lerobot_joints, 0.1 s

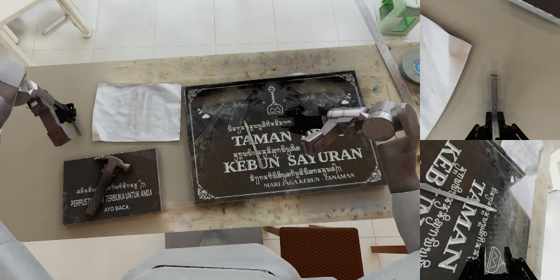R joints 4 55 -7 -94 -5 -33 66, 410 -246 98, 28 69 -67, 74 29 60, 28. L joints -86 46 120 -44 25 -58 -37, 490 459 19, 0 0 -100, -47 88 0, 8. Camera 156 -17 855, 26 0 -96, -6 -100 -2
{"right_j1.pos": 4.1, "right_j2.pos": 55.1, "right_j3.pos": -6.5, "right_j4.pos": -94.3, "right_j5.pos": -5.0, "right_j6.pos": -33.1, "right_j7.pos": 65.8, "right_grip.pos": 39, "left_j1.pos": -85.9, "left_j2.pos": 46.2, "left_j3.pos": 119.6, "left_j4.pos": -44.1, "left_j5.pos": 25.3, "left_j6.pos": -58.3, "left_j7.pos": -37.1, "left_grip.pos": 12}

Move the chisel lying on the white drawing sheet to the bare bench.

{"right_j1.pos": 11.1, "right_j2.pos": 57.0, "right_j3.pos": -14.1, "right_j4.pos": -94.9, "right_j5.pos": -7.4, "right_j6.pos": -36.2, "right_j7.pos": 68.2, "right_grip.pos": 40, "left_j1.pos": -84.8, "left_j2.pos": 45.5, "left_j3.pos": 119.5, "left_j4.pos": -43.1, "left_j5.pos": 26.3, "left_j6.pos": -58.1, "left_j7.pos": -35.6, "left_grip.pos": 0}
